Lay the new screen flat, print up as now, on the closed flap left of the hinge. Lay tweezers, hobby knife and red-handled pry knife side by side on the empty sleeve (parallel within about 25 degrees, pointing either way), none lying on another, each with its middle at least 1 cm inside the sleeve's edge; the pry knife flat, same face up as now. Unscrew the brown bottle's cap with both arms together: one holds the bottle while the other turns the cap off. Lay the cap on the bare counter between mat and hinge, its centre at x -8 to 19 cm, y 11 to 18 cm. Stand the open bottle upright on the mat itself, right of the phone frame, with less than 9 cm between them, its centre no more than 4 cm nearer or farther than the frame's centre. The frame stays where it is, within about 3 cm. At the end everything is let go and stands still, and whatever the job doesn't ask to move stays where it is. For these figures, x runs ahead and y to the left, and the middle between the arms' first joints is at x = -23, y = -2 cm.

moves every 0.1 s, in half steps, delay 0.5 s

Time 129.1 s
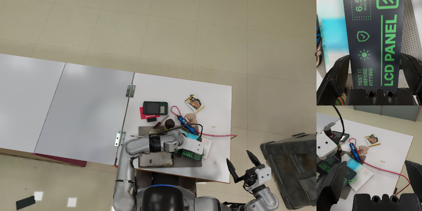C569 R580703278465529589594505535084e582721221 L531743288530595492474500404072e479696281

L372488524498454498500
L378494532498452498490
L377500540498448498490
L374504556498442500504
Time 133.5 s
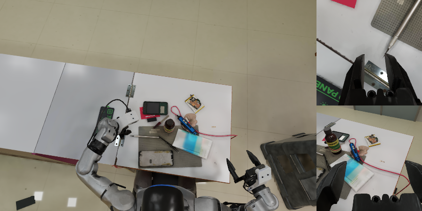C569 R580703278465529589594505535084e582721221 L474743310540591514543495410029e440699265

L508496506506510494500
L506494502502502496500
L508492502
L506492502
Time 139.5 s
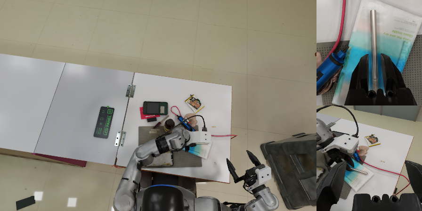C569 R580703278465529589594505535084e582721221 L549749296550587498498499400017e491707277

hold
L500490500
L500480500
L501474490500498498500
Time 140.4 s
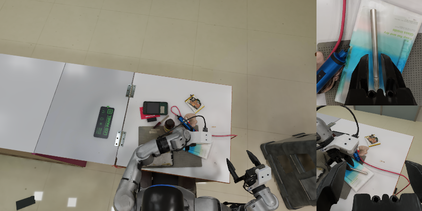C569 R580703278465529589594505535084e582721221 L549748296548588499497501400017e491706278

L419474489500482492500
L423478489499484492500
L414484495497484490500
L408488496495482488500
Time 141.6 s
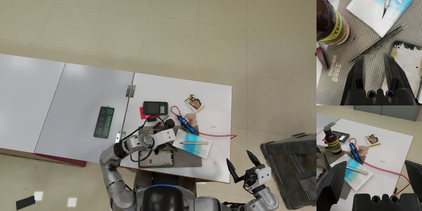C569 R580703278465529589594505535084e582721221 L511741297553582519535499406025e456713274

L489514523502480496500
L493498514504490496500
L496494506
L498494504
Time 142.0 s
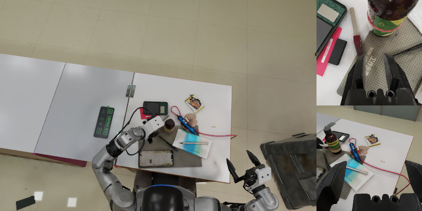C569 R580703278465529589594505535084e582721221 L504745312553577535555500417025e450713270

L498494502
L498496502
hold
hold
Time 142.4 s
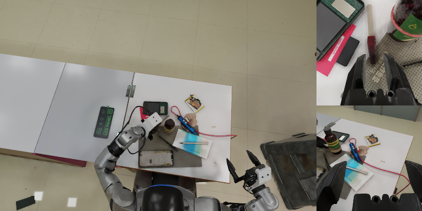C569 R580703278465529589594505535084e582721221 L502748316550576541564500423025e451716270

hold
hold
hold
hold
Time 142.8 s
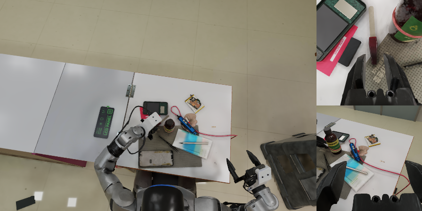C569 R580703278465529589594505535084e582721221 L502748316550576542564500423025e451716269

L508510506
L515520513500498500500
L511530513
L504532506
L498526502
L500520498
L502512498500500502475
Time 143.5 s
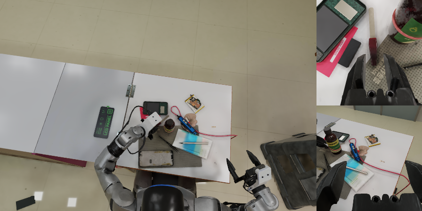C569 R580703278465529589594505535084e582721221 L503748317551575543565500424025e451717269

L502510498498500502475
L498510498498500504486
L496510498498500504489
L496502498498500504489
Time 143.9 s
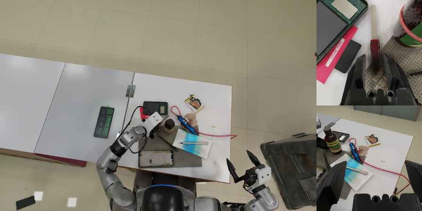C569 R580703278465529589594505535084e582721221 L504752318550575544566500425025e453718269

L496494498498500504489
L496480498
L500466498
L502470498
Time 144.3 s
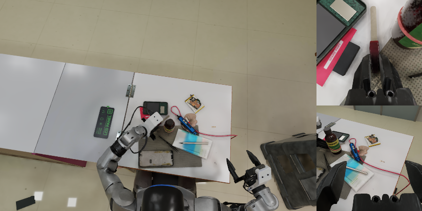C569 R580703278465529589594505535084e582721221 L504752318551574543565499424012e453718269

L502482498
L502492498
L502492500
L502494500
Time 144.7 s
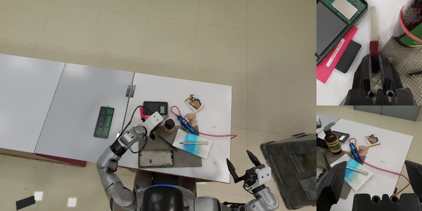C569 R580703278465529589594505535084e582721221 L504751318549576543566500425012e453718270

L502494500
L502494502
L502496502
hold
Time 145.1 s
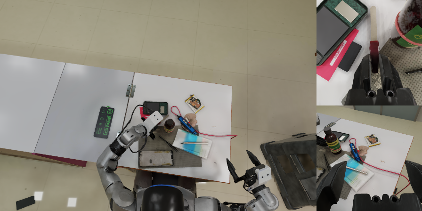C569 R580703278465529589594505535084e582721221 L504749318549576543566500425012e453716271

hold
hold
L481494487
L459488475
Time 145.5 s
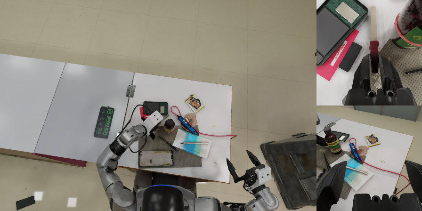C569 R580703278465529589594505535084e582721221 L504748318549576543566500424012e453716271

L438478458498506500490
L433470448498512498490
L442464436494522498490
L460458427492530496490
L495462424492538496490
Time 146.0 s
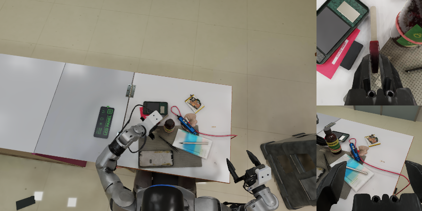C569 R580703278465529589594505535084e582721221 L501747317549576543566500425012e451715269

L515468421490542495490
L549480421490544493490
L565488424492542496490
L597502426494542498490
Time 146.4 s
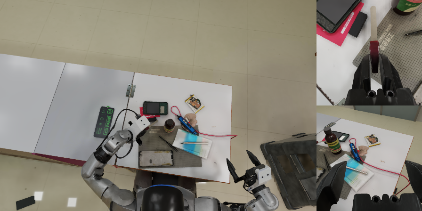C569 R580703278465529589594505535084e582721221 L489742309551577538561499420012e440710262

L613510431498540500490
L626522446500534502490e590546572
L627530462504528504490
L625540488506522504490
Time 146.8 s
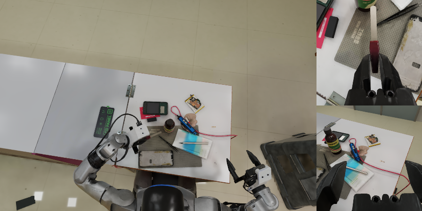C569 R580703278465529589594505535084e582721221 L492736297561576522539495408012e437705260

L622550510508518506490
L604558529506514506490
L590560536506512506490
L554558533504508504490
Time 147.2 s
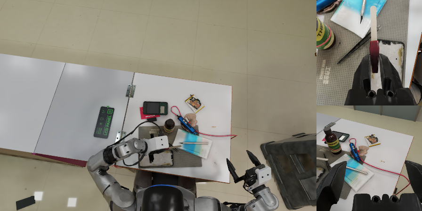C569 R580703278465529589594505535084e582721221 L515735286568573506514495401012e448710270

L531552524504506504490
L509538515
L506526504
L502514500
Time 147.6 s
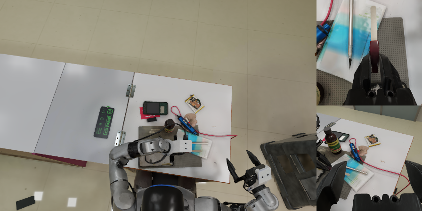C569 R580703278465529589594505535084e582721221 L536741286567574499501498400012e467713277

L500512498
L500508496500500500514
L500506498500500500511
L500504496500500500509
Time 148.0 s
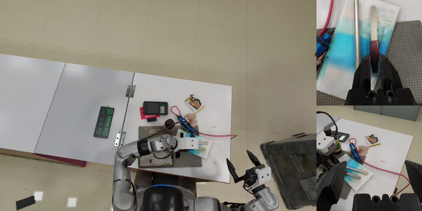C569 R580703278465529589594505535084e582721221 L542748290566575499498500400012e473713278

L502504496
hold
hold
hold
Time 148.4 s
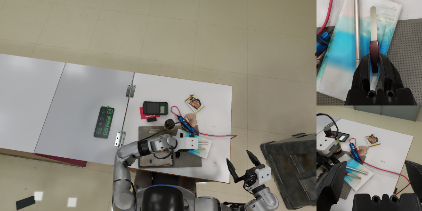C569 R580703278465529589594505535084e582721221 L542750290566575499498500400018e473714278

hold
hold
hold
L500486500
